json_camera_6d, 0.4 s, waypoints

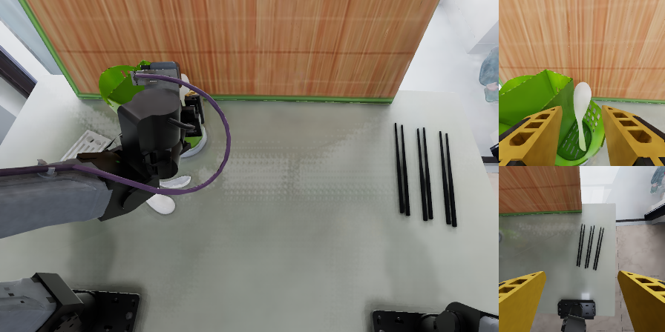R 365 -80 284, 3 -2 100, 100 6 -3, 93. L -142 -137 492, -4 -74 67, 100 -4 2, 49. Camera 543, -3 -43 -90
{"right": {"position": [0.365, -0.080, 0.284], "rotation": [0.055, -0.998, -0.017, 0.998, 0.055, -0.025], "gripper": 0.093}, "left": {"position": [-0.142, -0.137, 0.492], "rotation": [-0.018, -0.670, -0.742, 0.999, -0.044, 0.016], "gripper": 0.049}}

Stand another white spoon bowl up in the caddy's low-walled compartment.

{"right": {"position": [0.365, -0.080, 0.284], "rotation": [0.055, -0.998, -0.017, 0.998, 0.055, -0.024], "gripper": 0.093}, "left": {"position": [-0.143, -0.125, 0.451], "rotation": [0.097, -0.730, -0.676, 0.995, 0.076, 0.061], "gripper": 0.048}}
